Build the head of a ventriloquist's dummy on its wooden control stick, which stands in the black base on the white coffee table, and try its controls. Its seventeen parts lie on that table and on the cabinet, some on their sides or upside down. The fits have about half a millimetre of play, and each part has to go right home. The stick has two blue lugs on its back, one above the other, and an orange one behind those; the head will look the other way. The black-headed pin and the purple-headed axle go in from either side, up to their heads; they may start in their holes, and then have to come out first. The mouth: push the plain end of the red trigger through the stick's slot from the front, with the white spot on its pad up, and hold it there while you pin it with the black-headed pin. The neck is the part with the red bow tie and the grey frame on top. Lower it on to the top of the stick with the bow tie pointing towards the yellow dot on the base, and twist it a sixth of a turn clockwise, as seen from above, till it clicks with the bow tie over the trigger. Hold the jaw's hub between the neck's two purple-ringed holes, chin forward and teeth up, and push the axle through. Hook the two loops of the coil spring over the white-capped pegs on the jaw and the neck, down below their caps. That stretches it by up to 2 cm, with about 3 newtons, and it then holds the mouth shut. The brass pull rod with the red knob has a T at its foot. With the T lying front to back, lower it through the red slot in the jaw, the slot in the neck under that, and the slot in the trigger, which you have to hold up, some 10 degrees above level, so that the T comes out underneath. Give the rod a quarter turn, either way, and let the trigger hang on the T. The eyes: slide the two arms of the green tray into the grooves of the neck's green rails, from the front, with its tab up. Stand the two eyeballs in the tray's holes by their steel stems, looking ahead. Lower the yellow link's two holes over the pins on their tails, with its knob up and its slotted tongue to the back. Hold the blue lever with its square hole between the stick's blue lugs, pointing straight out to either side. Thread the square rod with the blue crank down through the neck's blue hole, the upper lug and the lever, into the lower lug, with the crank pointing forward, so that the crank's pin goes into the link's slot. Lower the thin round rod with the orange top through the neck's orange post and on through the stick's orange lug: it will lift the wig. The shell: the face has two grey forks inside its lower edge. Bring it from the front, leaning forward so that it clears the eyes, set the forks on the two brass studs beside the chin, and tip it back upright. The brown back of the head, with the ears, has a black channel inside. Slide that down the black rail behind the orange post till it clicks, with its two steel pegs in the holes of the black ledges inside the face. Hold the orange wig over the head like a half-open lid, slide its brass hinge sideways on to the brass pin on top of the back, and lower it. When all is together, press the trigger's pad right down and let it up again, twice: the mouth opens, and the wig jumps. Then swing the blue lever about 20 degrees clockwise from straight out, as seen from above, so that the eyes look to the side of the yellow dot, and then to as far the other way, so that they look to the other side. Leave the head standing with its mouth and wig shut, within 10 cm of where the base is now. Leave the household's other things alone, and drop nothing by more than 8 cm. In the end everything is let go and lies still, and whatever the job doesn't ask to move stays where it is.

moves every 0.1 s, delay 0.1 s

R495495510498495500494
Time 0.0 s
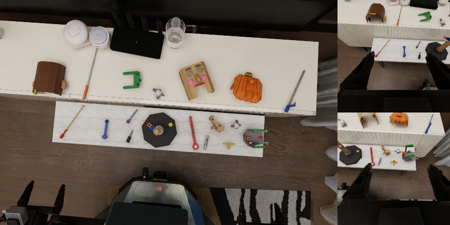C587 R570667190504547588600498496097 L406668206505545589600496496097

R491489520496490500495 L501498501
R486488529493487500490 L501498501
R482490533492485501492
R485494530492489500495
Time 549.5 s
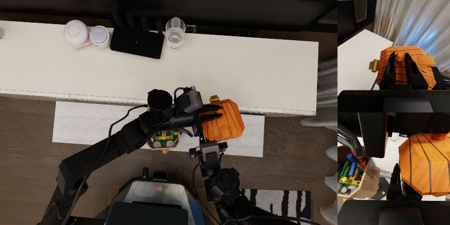C587 R525657249483535592598499518003 L538644260598512514517465408018

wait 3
R499500500500500500514
R500500500500500500509
R500500500500499500505
L500498501
hold
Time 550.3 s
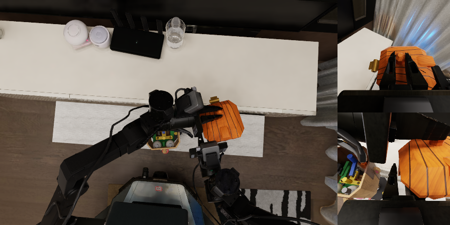C587 R525657249483535592598499518012 L539646260598514513517464408018

hold
R500498495
R502496491
R503493486
R504493485
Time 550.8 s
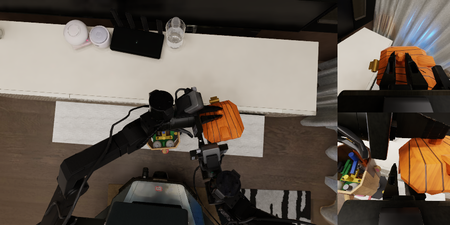C587 R526656246483535592598498519011 L539646259598514513517464408018

R502494488
R502495490
R502496491
R502496492
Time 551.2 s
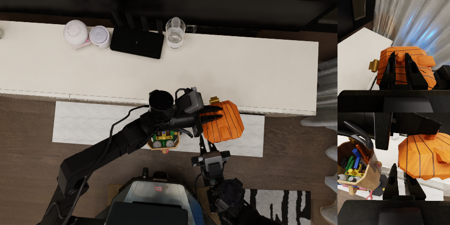C587 R527655242482535592598499519011 L539646259598514513517464408018

R502496492
R502496492
R502497492
R501498494
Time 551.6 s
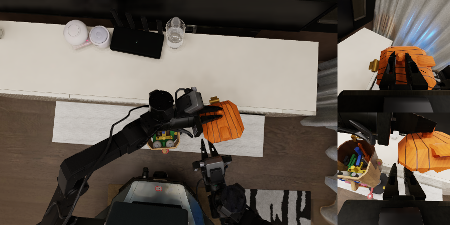C587 R527654240482535592598499519011 L539646259598513513517464408018

R501499497
hold
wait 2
L493487503500500499490
L487474505501499497490
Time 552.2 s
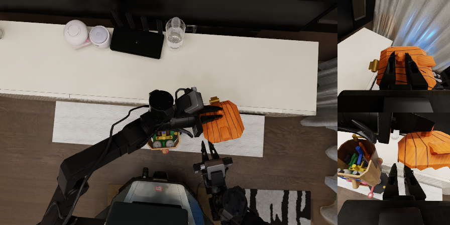C587 R527653239482534592598499519011 L539646259598514513517464408018

L474459508500499496490
L464452510499500496490
L459470507493504498490
L459491503487506501490
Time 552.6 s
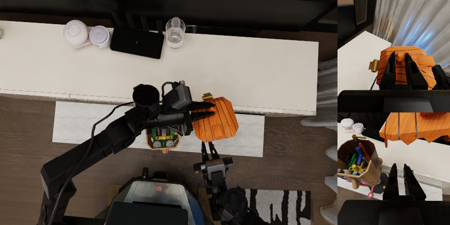C587 R527653239482534592598499519011 L528632262599510510513461409018

L474504502490504503490
L480515498489504504490
L482520493487506503490
L485519495489504503490
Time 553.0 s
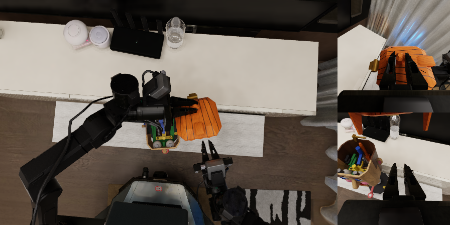C587 R527653239482534592598499519011 L519635262599514503509449414018

L486513499491502502490
L488508497492503501490
L488508497492503501490
L489508498493502502490
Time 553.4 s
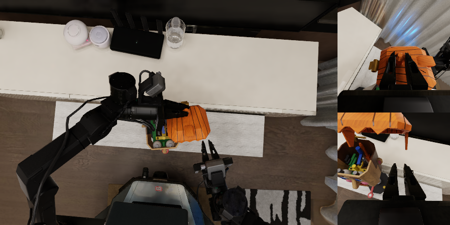C587 R527653239482534592598499519011 L514641260598518496508439421018

L492505498495501501490
L494503498496501500490
L494503498496501500490
L494504499496501501490
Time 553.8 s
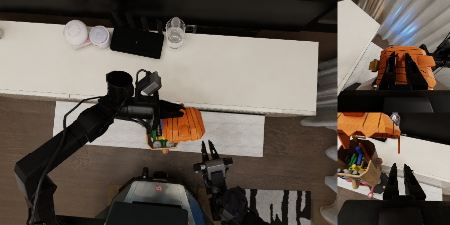C587 R527653239482534592598499519011 L512644260598519493507434426018

L494503499496501501490
L494504498495502500490
L496502498497501500490
L498501500
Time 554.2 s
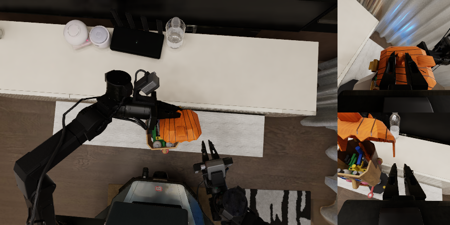C587 R527653239482534592598499519011 L510646259598519490507430429018

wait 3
L497497498
L494495496500501499490
L492494497
L491496499
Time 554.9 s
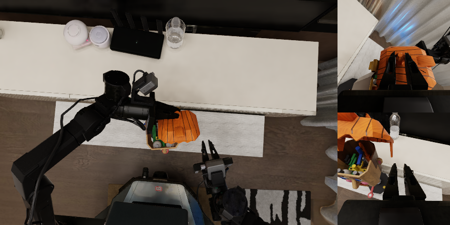C587 R527653239482534592598499519011 L509645258598519489506430429018

L493498501
L496499500
hold
L499498500
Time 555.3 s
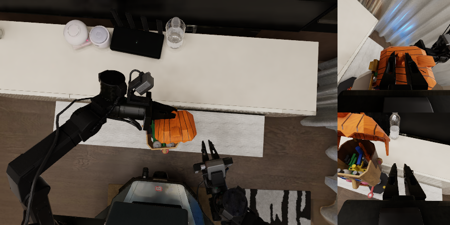C587 R527653239482534592598499519011 L507645258598519489506429429018

L499497500
L499497500
L500498500
hold
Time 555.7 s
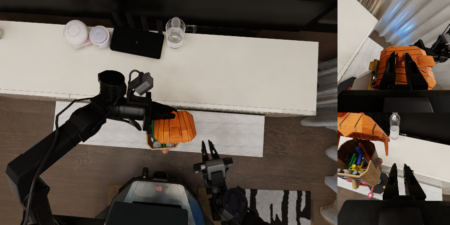C587 R527653239482534592598499519011 L506645258598519489506430429018

hold
hold
L500503500
L500506501
L500505501
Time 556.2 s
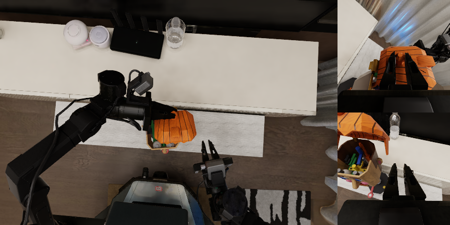C587 R527653239482534592598499519011 L506645258598518489505430429018

L501504500
L501502500
L501502500
L500502500
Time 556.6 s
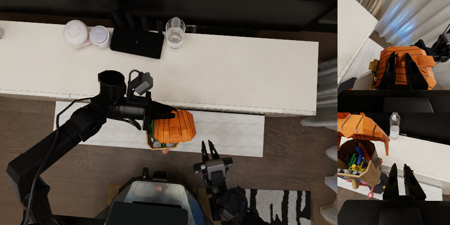C587 R527653239482534592598499519011 L506645258598518489505430429018

L501503499
L501502500
hold
L498500500
L496498499
L495499499
L495499500
L495499500
L495499500
L493499500
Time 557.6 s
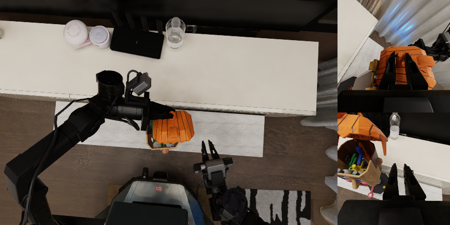C587 R527653239482534592598499519011 L505645258598518489505430429018

L491499500
L493499500
L493500500
L493500499
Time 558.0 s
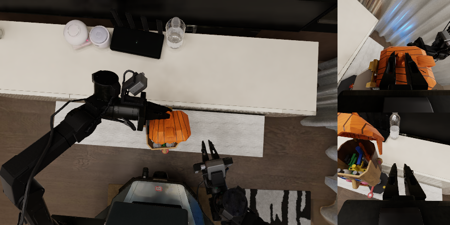C587 R527653239482534592598499519011 L502645258598518489505430429018

L493500500
L493500500
L492500499
L493500499
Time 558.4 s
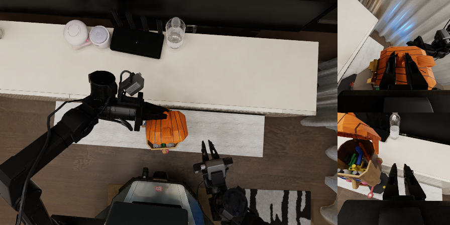C587 R527653239482534592598499519011 L500645258598518489505430429018

L493500500
L493500500
L493500500
L494499499
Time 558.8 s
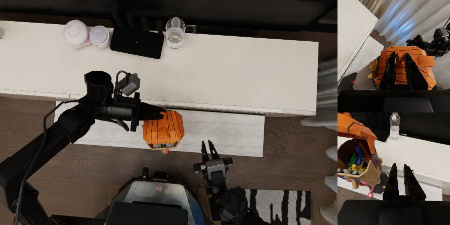C587 R527653239482534592598499519011 L498645258598518489505430429018

L496499500
L497500500
hold
hold
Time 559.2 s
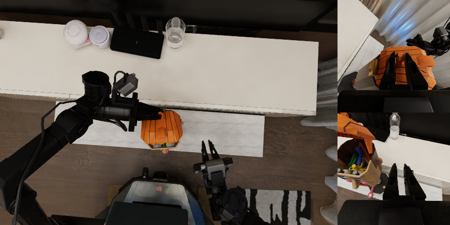C587 R527653239482534592598499519011 L497645258598518489505430429018

hold
L500500497504500500490
L501501495508500501490
L502500495506500501490
L502501494507500501490
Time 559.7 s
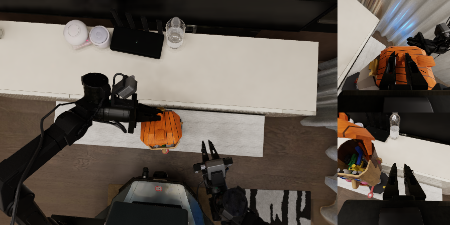C587 R527653239482534592598499519011 L497645257598519490505435425018

L502502493510500501490
L502502492512500501490
L502503492512500501490
L501503492512500501490
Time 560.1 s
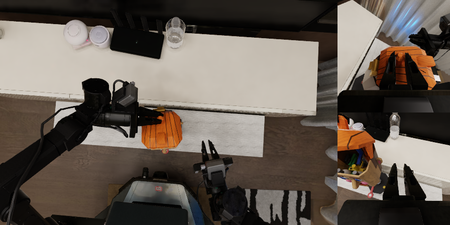C587 R527653239482534592598499519011 L497647254597522494506448415018

L501503492512500501490
L501504493511500501490
L502504493511500501490
L502504493512500501490
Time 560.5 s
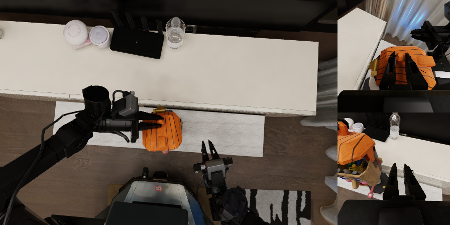C587 R527653239482534592598499519011 L497648252597524498507464407018

L501504493512500501490
L501504494512500501490
L501505494512500501490
L501505494512500501490
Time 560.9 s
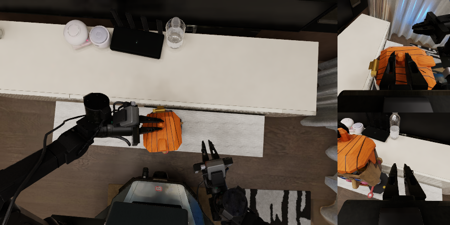C587 R527653239482534592598499519011 L498650250597525502507481402018

L501505494511500501490
L501505495511500501490
L501505495511500501490
L501502497506500501490
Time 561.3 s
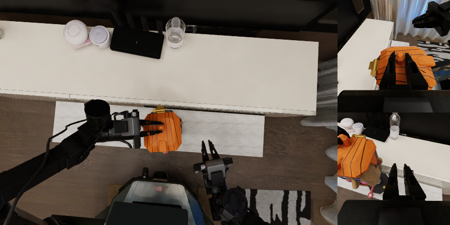C587 R527653239482534592598499519011 L498653249596526506507497400018

L501500498
hold
hold
R495510496498498496500 L501499500500500500514
R490520493496495492500 L501499500500500500511
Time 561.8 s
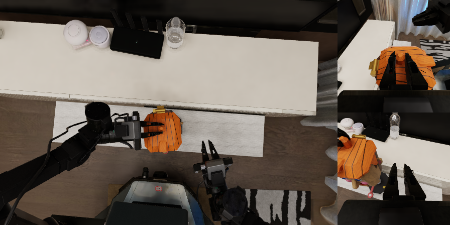C587 R527653239482535592598498519011 L498653248596526507507499400018

R485531489493492489500 L494499499500500500509
R484536487492491487500 L488499499
R487530489494493489500 L488498500
R487531488494493489500 L486499501
